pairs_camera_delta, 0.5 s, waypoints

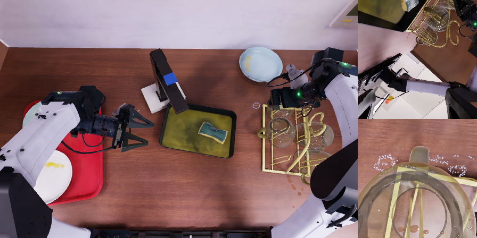R 372 -56 673, -2 16 99, 100 -6 3, 95. L -93 43 552, 93 21 30, 35 -77 -54, 65. Camera 707, 0 -36 -93

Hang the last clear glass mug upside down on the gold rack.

R: position x=+0 y=-24 z=-83 rotation rx=+0.3 ry=+1.1 rz=+0.1 grip=+1 | L: position x=+0 y=+0 z=+0 grip=+1
